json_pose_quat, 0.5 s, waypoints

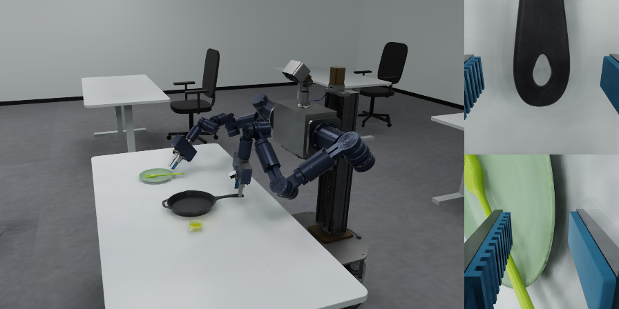R 623 -417 36, 69 32 -65, -59 -28 -76, 27. L 435 65 65, 6 -19 -98, -16 -97 17, 58. Base. Head 0 48. Camera 1107 1625 859, -36 -87 -34, -92 38 0
{"right": {"position": [0.623, -0.417, 0.036], "rotation": [0.354, -0.766, 0.486, -0.225], "gripper": 0.027}, "left": {"position": [0.435, 0.065, 0.065], "rotation": [0.091, 0.992, -0.075, 0.036], "gripper": 0.058}, "base": [0.000, 0.000, 0.000], "head": [0.001, 0.837]}

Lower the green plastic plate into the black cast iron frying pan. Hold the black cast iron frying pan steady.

{"right": {"position": [0.627, -0.414, 0.024], "rotation": [0.355, -0.766, 0.486, -0.226], "gripper": 0.026}, "left": {"position": [0.435, 0.060, 0.048], "rotation": [0.090, 0.992, -0.075, 0.036], "gripper": 0.056}, "head": [0.000, 0.836]}
